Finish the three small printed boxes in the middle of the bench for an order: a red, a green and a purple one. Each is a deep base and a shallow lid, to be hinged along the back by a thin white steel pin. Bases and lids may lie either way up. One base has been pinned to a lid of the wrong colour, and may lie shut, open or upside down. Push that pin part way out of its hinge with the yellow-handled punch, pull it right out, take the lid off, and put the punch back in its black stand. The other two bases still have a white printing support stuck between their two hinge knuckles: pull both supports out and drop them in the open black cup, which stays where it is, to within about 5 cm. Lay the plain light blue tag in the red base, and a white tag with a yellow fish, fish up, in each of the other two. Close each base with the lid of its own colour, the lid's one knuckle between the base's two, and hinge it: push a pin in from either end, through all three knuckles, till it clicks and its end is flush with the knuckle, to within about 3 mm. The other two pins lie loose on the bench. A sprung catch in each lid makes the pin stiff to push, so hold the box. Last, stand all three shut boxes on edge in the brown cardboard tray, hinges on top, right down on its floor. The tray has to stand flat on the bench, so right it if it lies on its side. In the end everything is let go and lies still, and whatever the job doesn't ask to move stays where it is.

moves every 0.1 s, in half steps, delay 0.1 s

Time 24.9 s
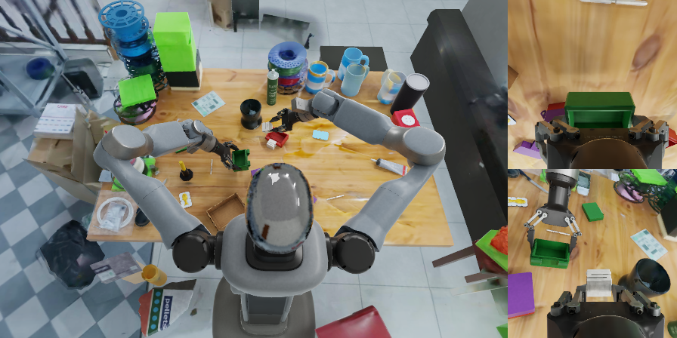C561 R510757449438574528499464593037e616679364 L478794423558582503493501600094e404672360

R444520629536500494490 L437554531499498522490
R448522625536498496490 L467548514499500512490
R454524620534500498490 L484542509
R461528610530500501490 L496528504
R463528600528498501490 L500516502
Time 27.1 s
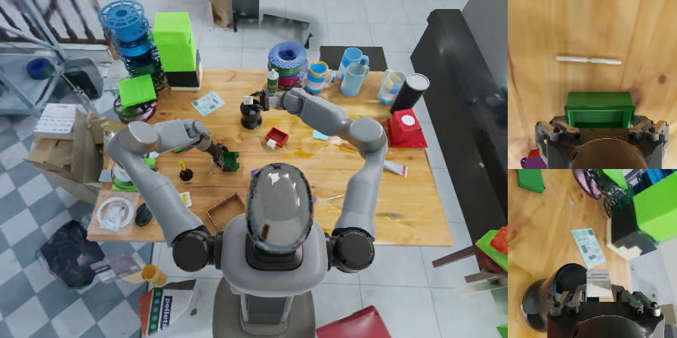C561 R491766489438557553495429570037e590693381 L470805428549587503492501600094e409675366

hold
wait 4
R500500500500500500522 L500502498500500500514
R500500500500500500522 L500502498500500500510
R500500500500500500519 L500502498500500502508
R500500500500500500506
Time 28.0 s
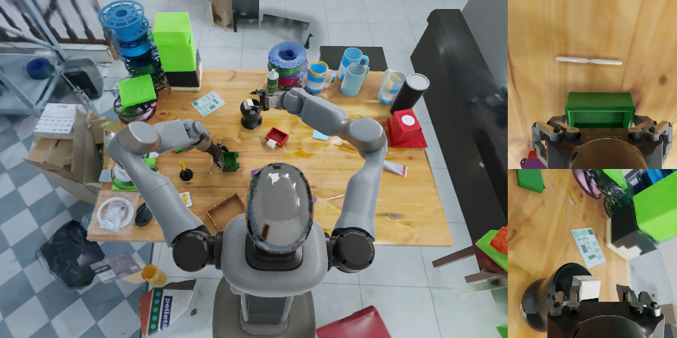C561 R491766489438558554495429570057e590693381 L469806428548587504492501600102e410675366

L502498498
L502496500
hold
hold
L500496498
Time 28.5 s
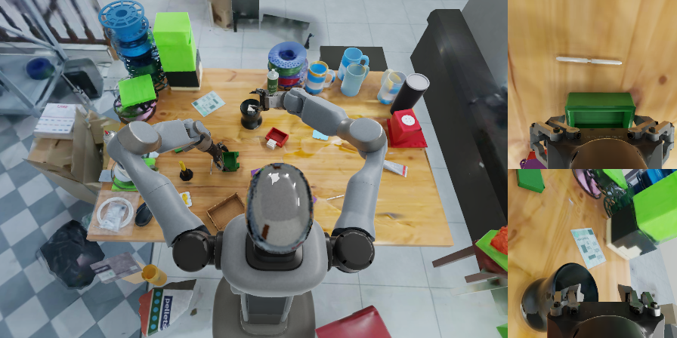C561 R491766489438558554495429570057e590693381 L470806427548588503492500600102e409674365

R500498500 L498494498
R500490500 L488480499
R500484500 L478466497
R500478500 L470450495502492496460
R500478500 L467442490502486496460
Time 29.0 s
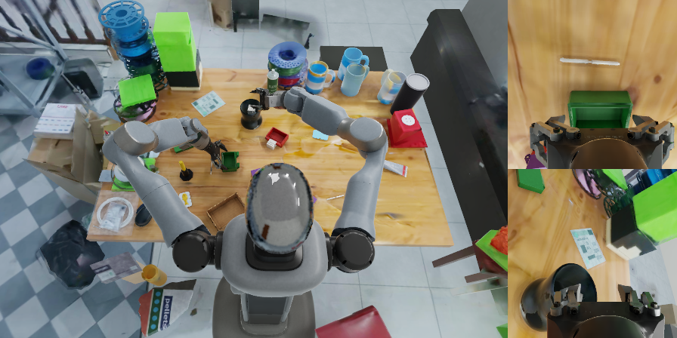C561 R491764489438558554495429570057e590692381 L467800427548587504491500600098e407672362

R500486500 L465446478502472494468
R500494500 L473448473504462490487
L464454456502448490500
L459452448502440490500
L459458438498436490500
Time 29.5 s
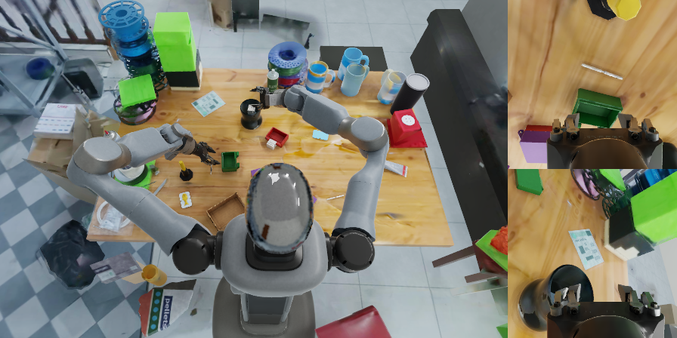C561 R492762489438558554495429570057e590691380 L455787422548584525456499590062e392666340

Re506510500 L459464438496432492500
Re506510500 L461476440490434496500
L463484440486436499500
L457494446482438501500e489506442
L459504448480442503500
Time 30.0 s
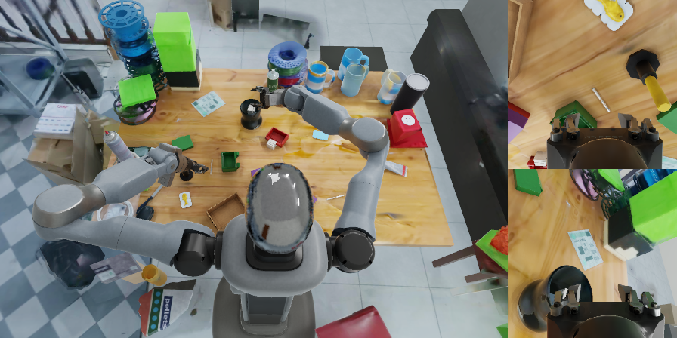C561 R491762489438557554495429570057e591692380 L440781408527587542411506545062e378671311

L447518449472442507500
L447530443466442506500e528446535
L443542447462446506500e537444558
L437554449458448506500
L444556461462458504500
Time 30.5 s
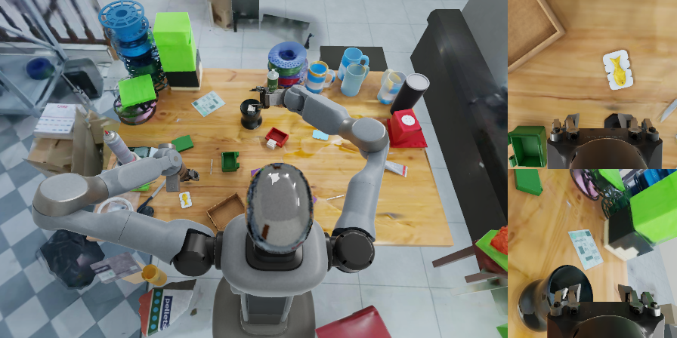C561 R492762489438558554495429570057e591692380 L428789392504598521401507490062e383662316

L452554470468468504500
L465540484478480503500
L476528491488488501500
L488512499496494500500
L496504502e504498508
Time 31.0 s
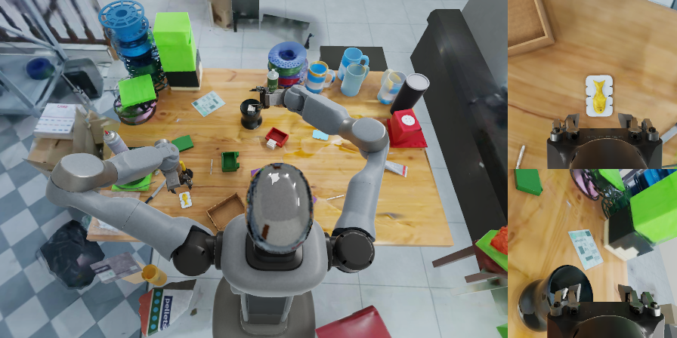C561 R492762489438558554495429570057e591692380 L419799385500600500405500469062e387661329

hold
hold
hold
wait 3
L498516498
L498530498
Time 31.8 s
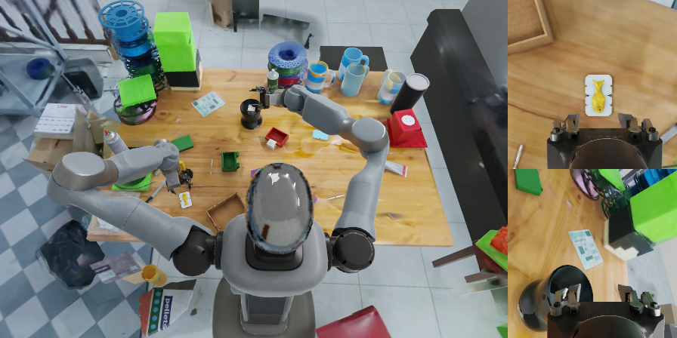C561 R492762489438558554495429570057e591692380 L419800386500600500405500468062e388661330

L500532498
L502528500
L502520500
L502512500
L500504504
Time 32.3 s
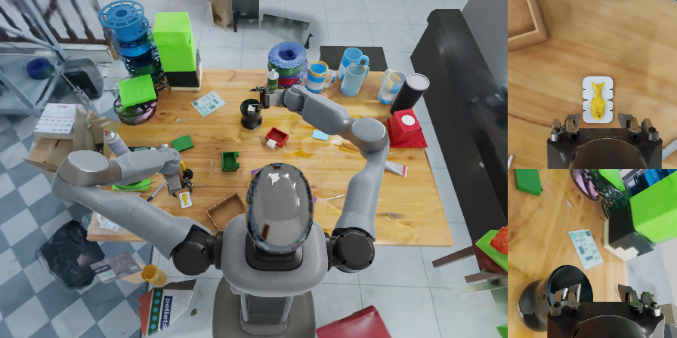C561 R492762489438558554495429570057e591692380 L419807385500600500405500468062e388664333

hold
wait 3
L502502500
L502504500
hold
hold
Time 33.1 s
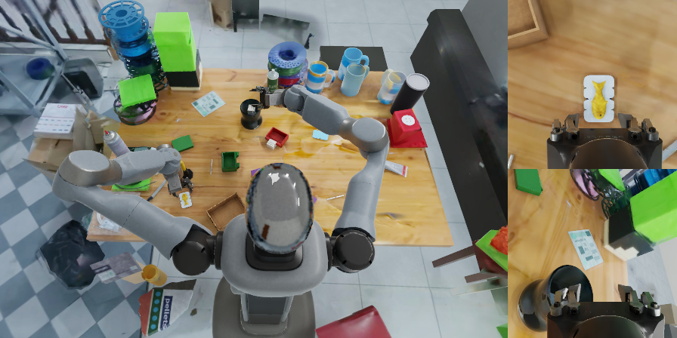C561 R492762489438558554495429570057e591692380 L419807385500600500405500468062e388665333

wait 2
L498500498
L498498498
L498498498498500500460
L500498498500500500460
L498500500500500500460
L498500498500500500460
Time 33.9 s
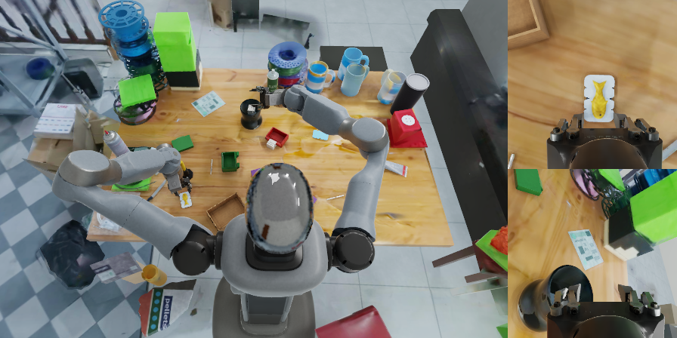C561 R492762489438558554495429570057e591692380 L419807386501600500405501468046e388665333

L498500498500500500460
L498500498500500500460
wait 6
L502492500
L502482500
L513468511502502502490
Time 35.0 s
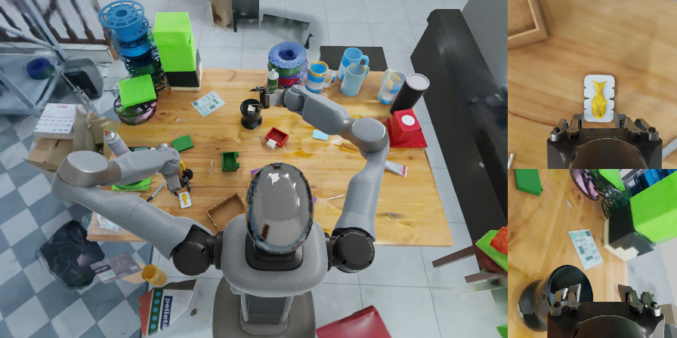C561 R492762489438558554495429570057e591692380 L419806385501600500405501468046e388664333

L523462521504504506490
L546466544512506507490
L563474559516508509490
L584478572521512511490
L596478585523516511490
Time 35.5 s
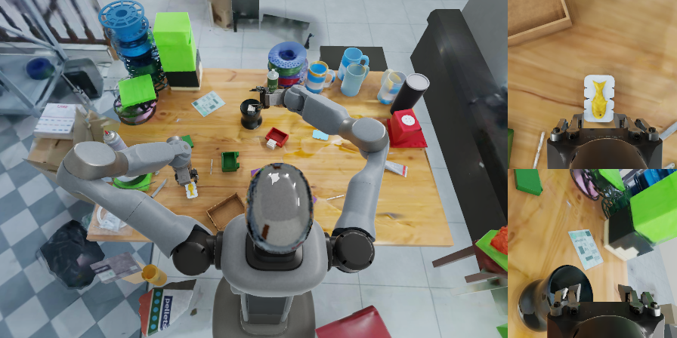C561 R492762489438558554495429570057e591692380 L428798396494599511404497472046e394659339

L604478587522518507490
L603476591522516505490e555504565
L596476589522514503490e549510558
L592478590522514501490
L582482580518512497490
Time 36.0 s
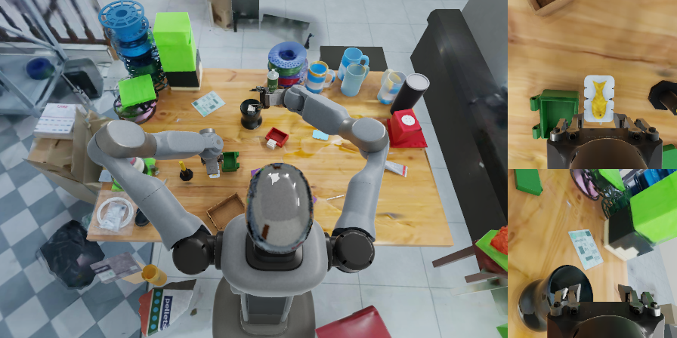C561 R492762489438558554495429570057e591692380 L453792419492594532401497485046e408657355

L578480576516512495490
L553486553512508497490
L534492534508504498490
L513498515
L506498508
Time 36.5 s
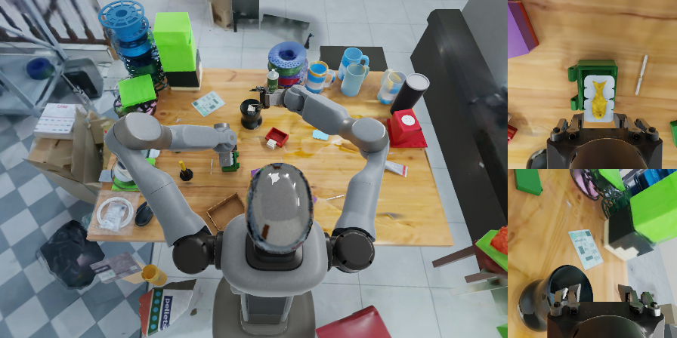C561 R492762489438558554495429570057e591692380 L467788433497591542400500492046e416658362

L504498502
L504498502
L504500502
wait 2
L504498502
L502506502
L502512504
L500530502
L498542502498500500490
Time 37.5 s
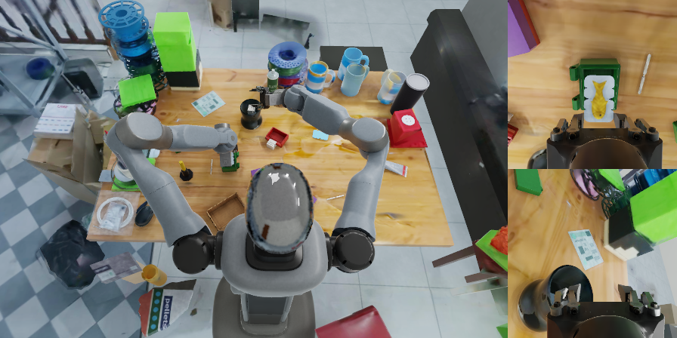C561 R492762489438558554495429570057e591692380 L468790433497590542400500492046e417660363

L498544494
L500536496
L500524494
L500514496
L500504498
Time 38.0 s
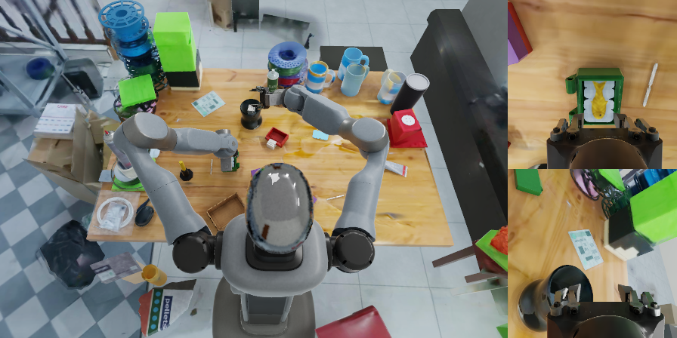C561 R492762489438558554495429570057e591692380 L467798432497591541400500492046e418664366

hold
hold
hold
L502500500500500498514
L502500500500500500509
L500500500500500500507
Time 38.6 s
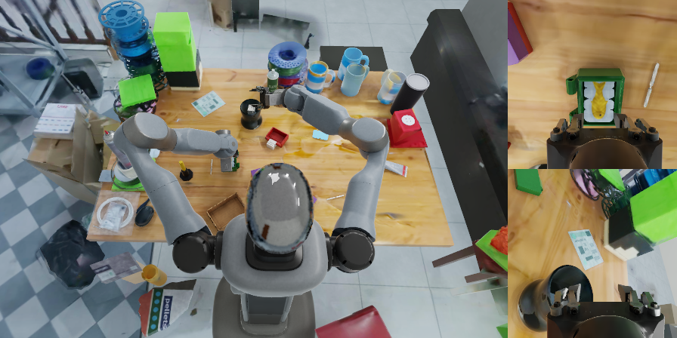C561 R492762489438558554495429570057e591692380 L468799432497591542400501492049e418664367

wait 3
L500498500
L500496500
L496482500
L492470502
L469474512504494500540
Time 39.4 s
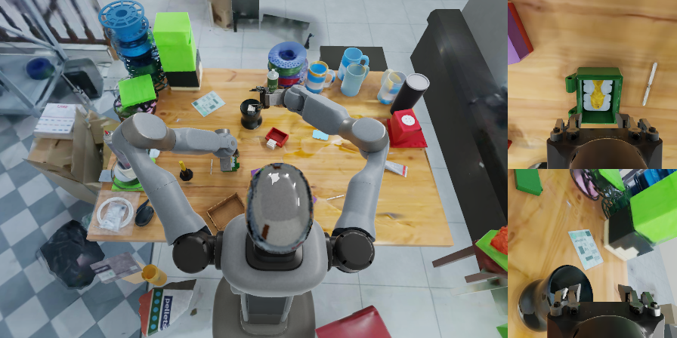C561 R492762489438558554495429570057e591692380 L467796432498591541400501493054e417663365

L449482517506488500540
L417500524506484502538
L401508533508482502520
L378516542510478502509
L368518547510476502500e451534476
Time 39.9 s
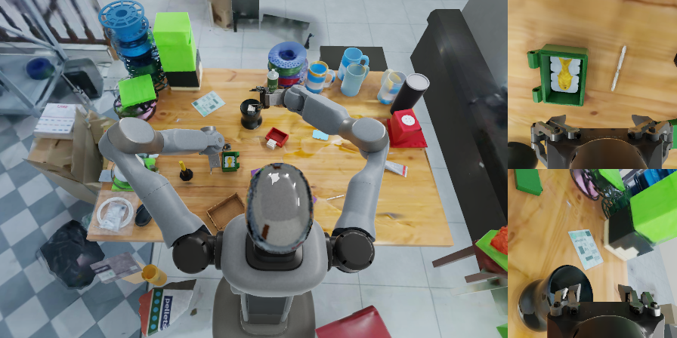C561 R492762489438558554495429570057e591692380 L449795438492588546402502481102e410664360

L362518547510476504500e455536480
L364518547510476506500
L378516542510480506500
L388514540508482506500
L423508526504488504500
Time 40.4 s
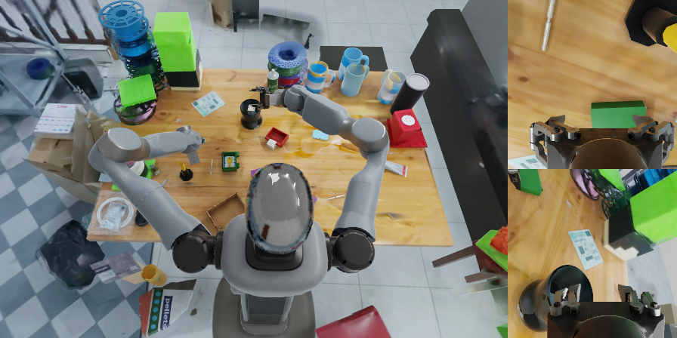C561 R492762489438558554495429570057e591692380 L417799449480584551407501463103e401671356

L453502518504492504500
L480502509
L492502502
hold
hold
